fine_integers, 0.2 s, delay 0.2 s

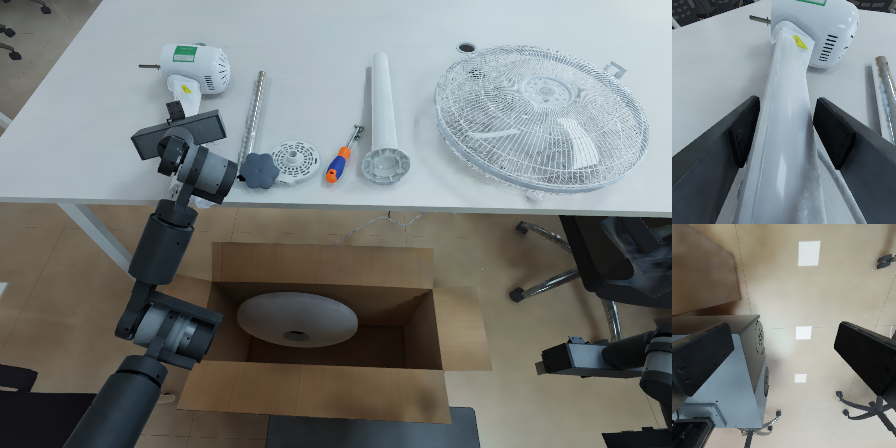R 288 -410 527, -2 0 -100, -2 -100 0, 86. L 735 440 811, 78 34 -52, 40 -92 0, 44. Camera 179 80 1331, 51 3 -86, 4 -100 -1
28845,-40968,52673,-31373,345,237,8600,73535,44002,81070,-25234,-5204,-14192,4447

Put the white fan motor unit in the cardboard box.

28840,-40962,52673,-31372,340,239,8600,72107,44056,82984,-25122,-5099,-14328,0
